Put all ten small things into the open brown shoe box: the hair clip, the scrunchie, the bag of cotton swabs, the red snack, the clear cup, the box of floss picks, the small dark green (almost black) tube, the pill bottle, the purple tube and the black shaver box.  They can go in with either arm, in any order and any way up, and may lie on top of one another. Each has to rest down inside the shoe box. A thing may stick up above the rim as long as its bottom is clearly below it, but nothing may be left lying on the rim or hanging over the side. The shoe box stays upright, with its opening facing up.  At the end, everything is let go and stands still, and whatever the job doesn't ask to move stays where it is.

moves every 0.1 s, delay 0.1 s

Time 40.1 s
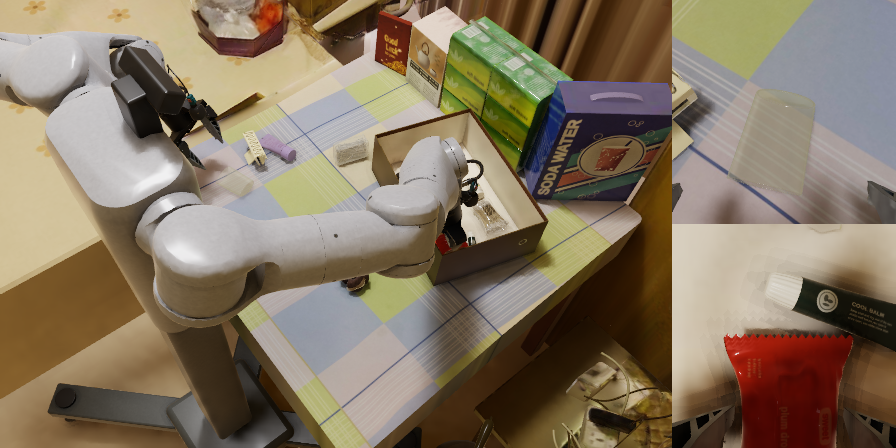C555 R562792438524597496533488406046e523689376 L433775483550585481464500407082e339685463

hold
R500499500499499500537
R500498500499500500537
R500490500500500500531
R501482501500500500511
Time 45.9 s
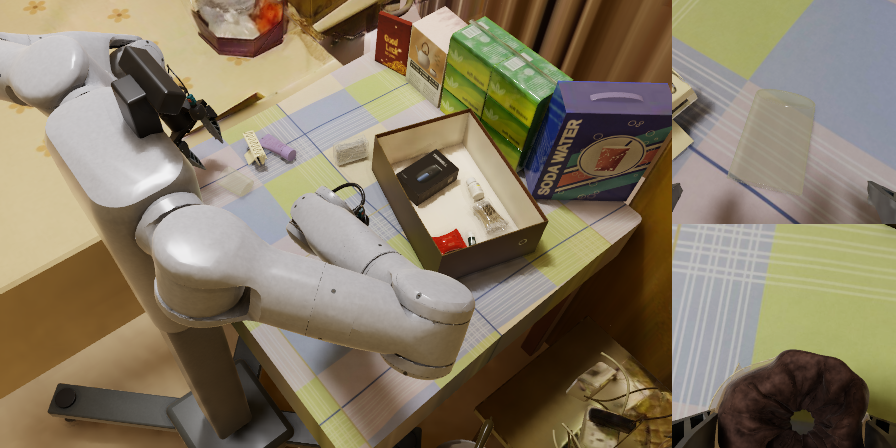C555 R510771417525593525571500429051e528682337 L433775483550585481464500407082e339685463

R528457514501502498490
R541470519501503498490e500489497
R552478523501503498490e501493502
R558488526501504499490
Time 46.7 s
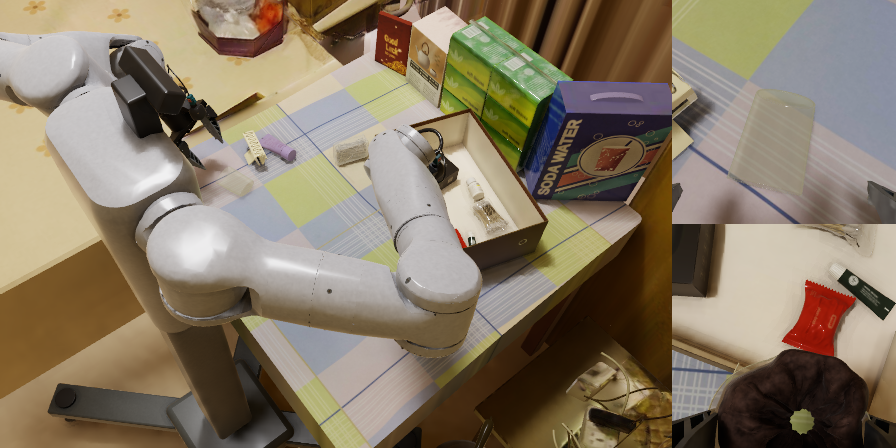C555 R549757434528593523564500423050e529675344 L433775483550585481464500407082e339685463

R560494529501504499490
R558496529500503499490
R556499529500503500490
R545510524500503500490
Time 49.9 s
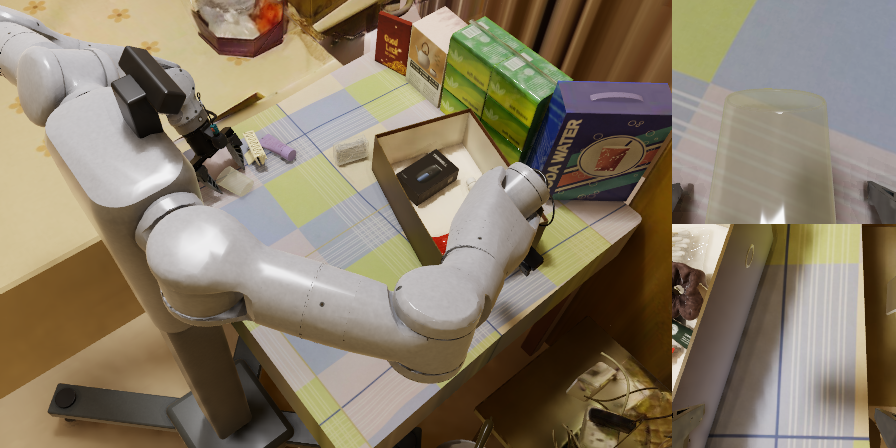C555 R581759401523596517560500420073e526673327 L441794480545585472447500415082e354691479

R499497427497501503500
R498497428498501504500
R497498429498501503500
R497498428498502503500
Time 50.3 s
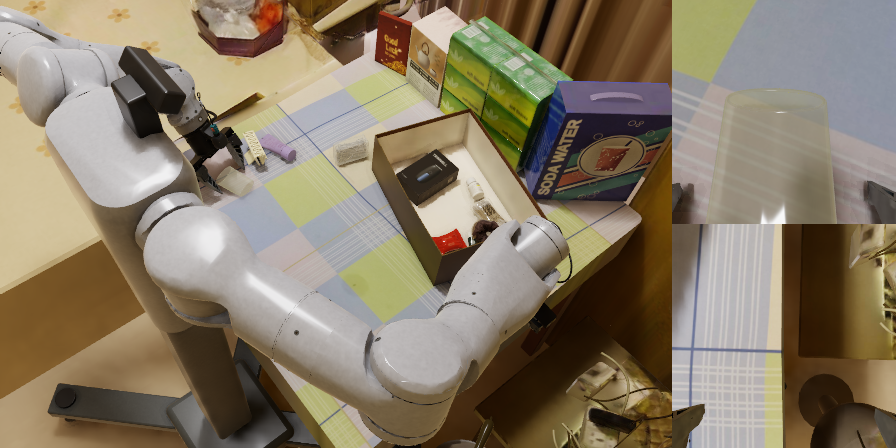C555 R580759373519597513561499420073e517671310 L441794480545585472447500415082e354691479

R496498429499501503500
R498500429
R500495458500502501500
R501492477500503502500e493489494
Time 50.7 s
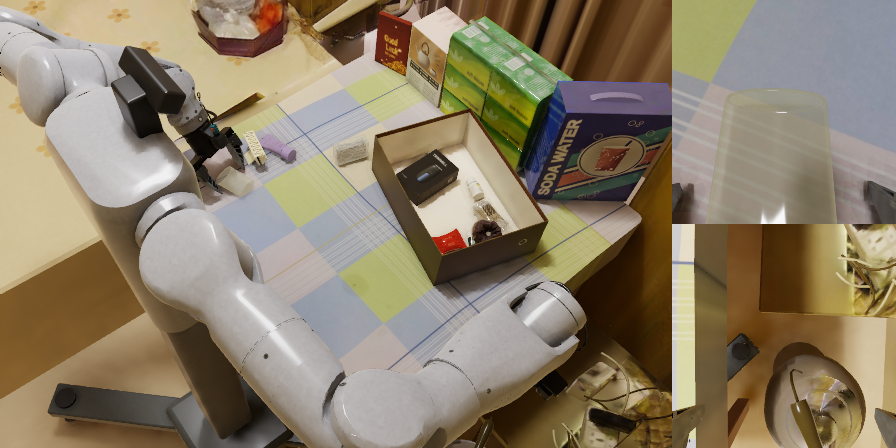C555 R577761347515598511560500420073e508670299 L441794480545585472447500415082e354691479

R503488483e498478499
R505487466e496461501
R505489461e496455503
R507487453498502498500e494459503
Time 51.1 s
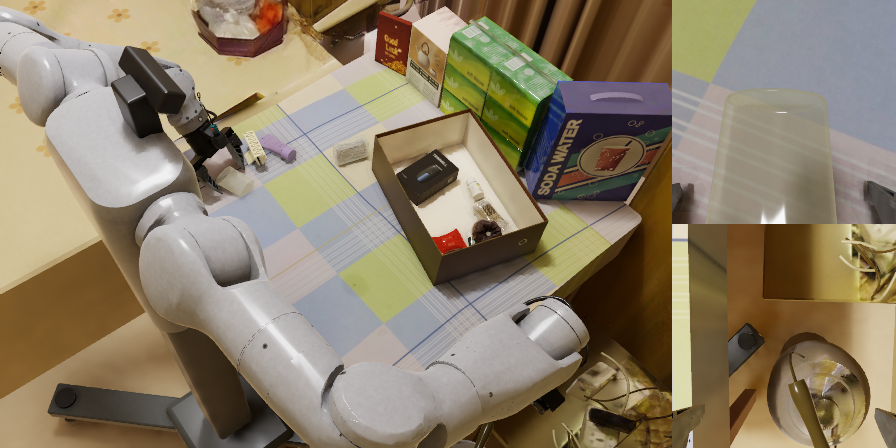C555 R575761343512599512561502421073e508663299 L441794480545585472447500415082e354691479

R508487467499502498500e494475501
R506490487
R502496501
hold
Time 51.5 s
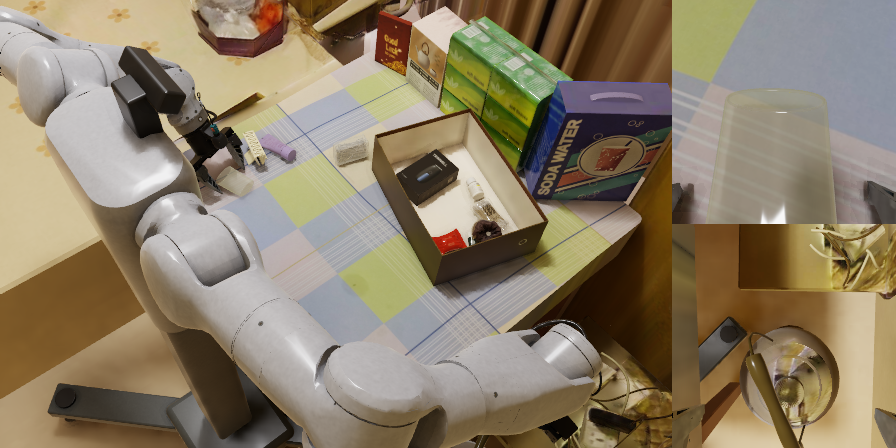C555 R577758334514598510560500420073e506656300 L441794480545585472447500415082e354691479

hold
hold
hold
L500500500500500500460
L500500500500500500460
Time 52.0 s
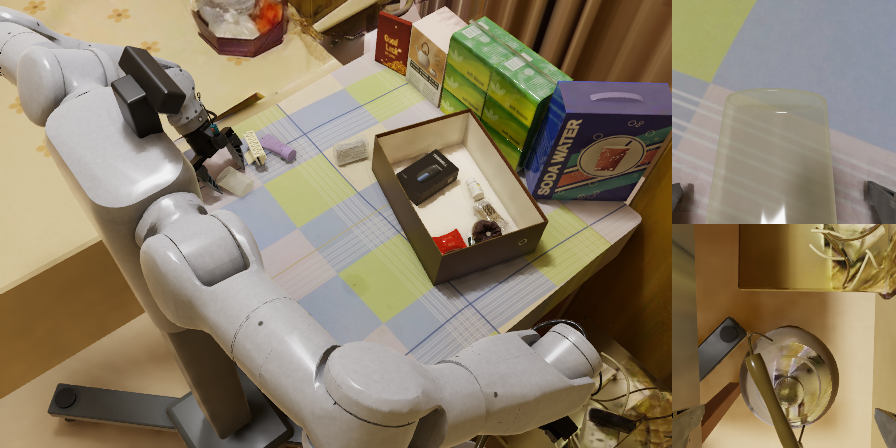C555 R577758334514598511560500420073e506655300 L441794480545585472447500415069e354691479

L500500500500500500460
L500500500500500500460
L500500500500500500460
L500500500500500500460
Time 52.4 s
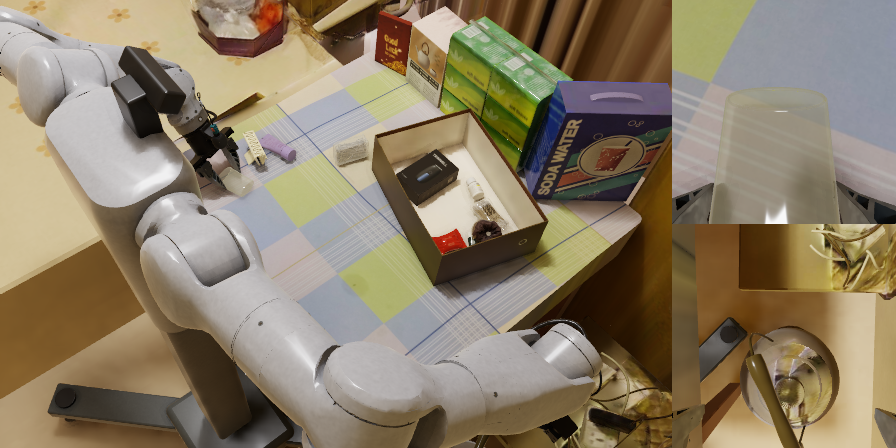C555 R577758334514598511560500420073e506655300 L441794480545585472447500415052e354691480

L500492500
L501484500
L506470500
L509462499500499501490
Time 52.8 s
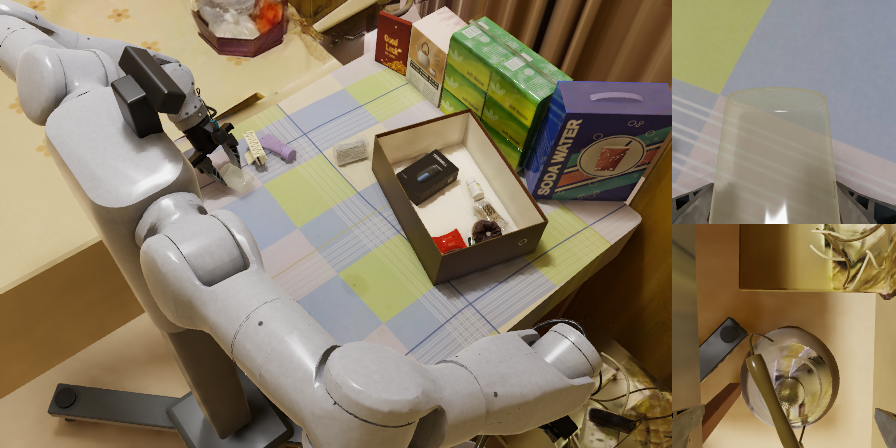C555 R577758334514598511560500420073e506655300 L443788481546584472448500415052e355685482

L522461500501496502490
L533464498500493503490
L547469500501491503490
L532484503502495503490
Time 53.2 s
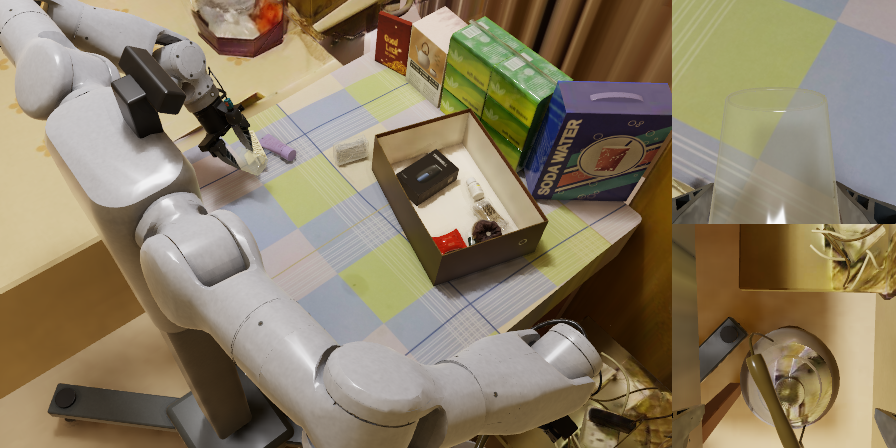C555 R577758334514598511560500420073e506655300 L456772482548585478459499409052e364671490

L535491498502495505490
L551487498500486504490
L566482499502485503490
L564485498501484504490
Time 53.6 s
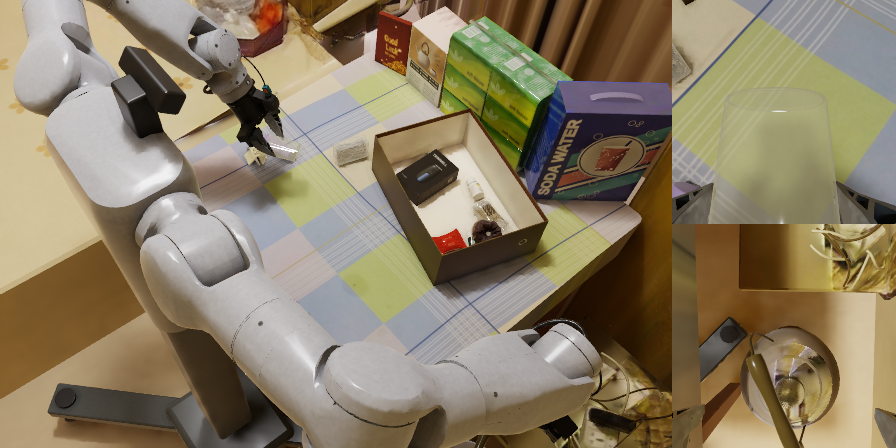C555 R577758334514598511560500420073e506655300 L476767483546588488477498403052e387659497

L565484499501483503490
L566484500502482501490
L566484499502481500490
L565484498501481500490
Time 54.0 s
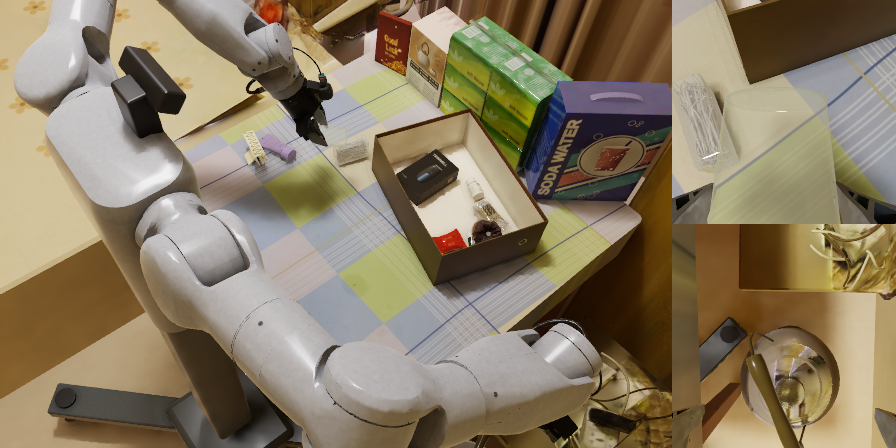C555 R577758334514598511560500420073e506655300 L502760485545589503506500400052e411656497

L566483498501481499490e562493482
L567483499502481498490e561493476
L567482501503483498490
L567483500502484497490
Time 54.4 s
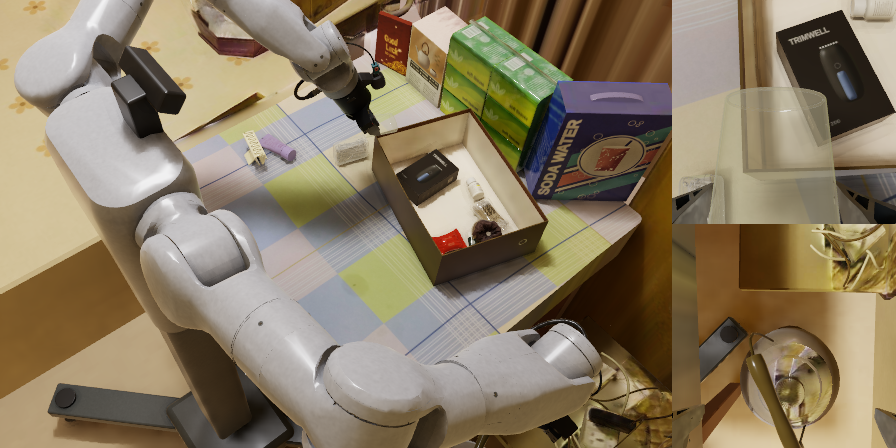C555 R577758334514598511560500420073e506655300 L528752486544588517534502406052e434655489

L565486499501485496490
L555497497501488497490e547510464
L546507497500490498490e542514463
L533522500501493498490
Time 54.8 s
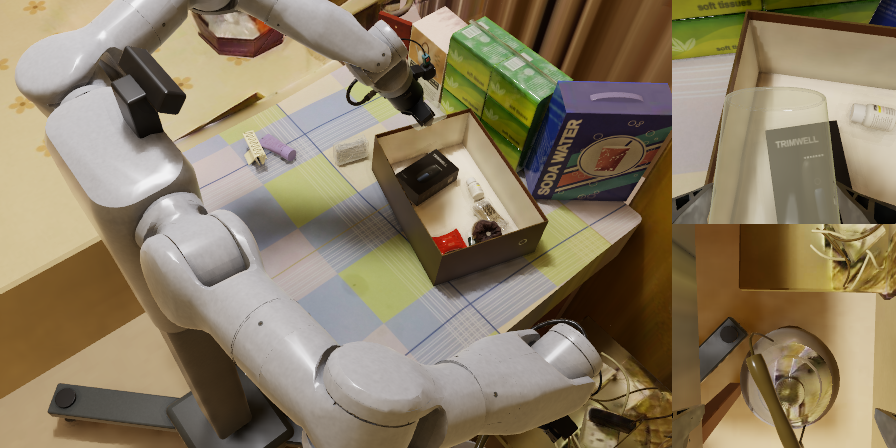C555 R577758334514598511560500420073e506655300 L551749486544586527552500414052e451661477

L524534499501493498490
L510553498500495500490
L504563495500497500490
L495556498502500499490
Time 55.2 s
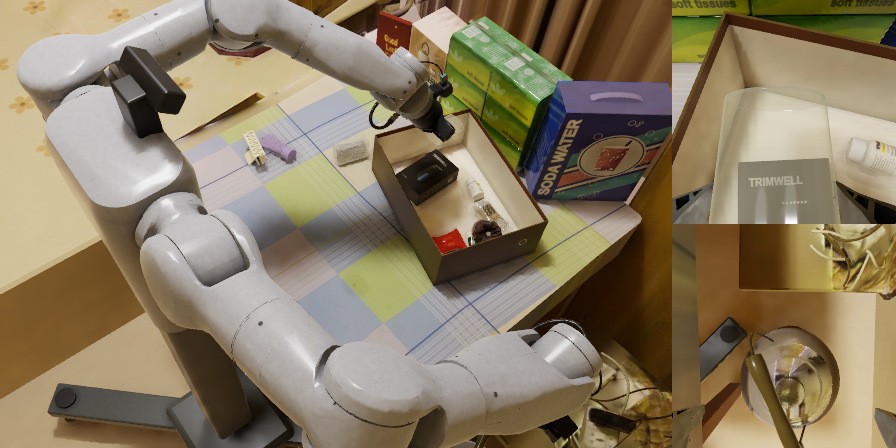C555 R577758334514598511560500420073e506655300 L557767485543586528559496419052e461670466

L497526503505503499490e513504474
L496508505504502501490
hold
hold
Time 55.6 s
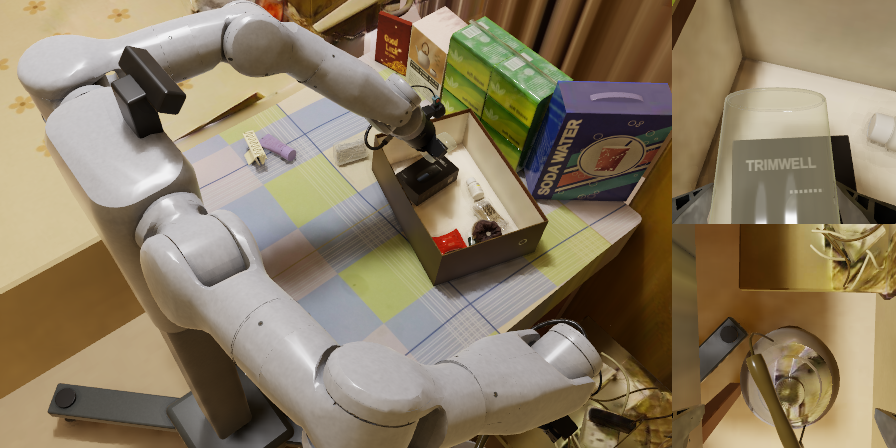C555 R577758334514598511560500420073e506655300 L557774486545584531557499418052e465672458

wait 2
L499503498502505500490
L499506498505509500490
L497508498509515500490
L497509497511519500490e497500507
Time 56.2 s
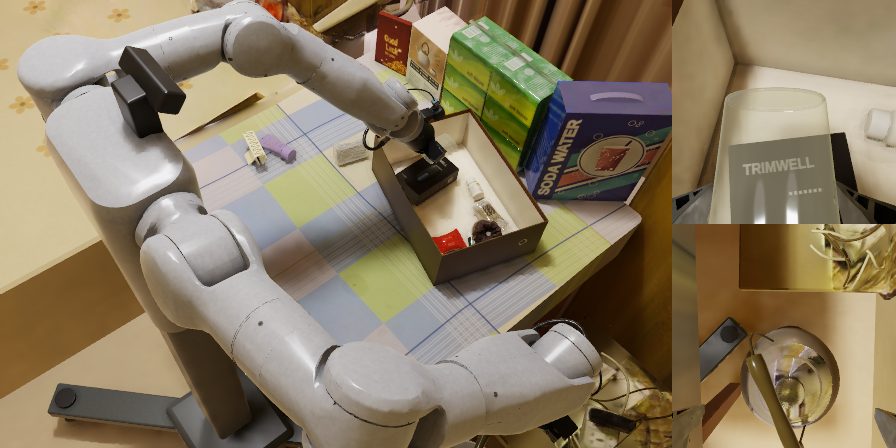C555 R577758334514598511560500420073e506655300 L557775485550581531546505411052e465672458

L495509498511517501490e496502508
L496509497507512500490
L495512495504507500490
L495513496502503501490
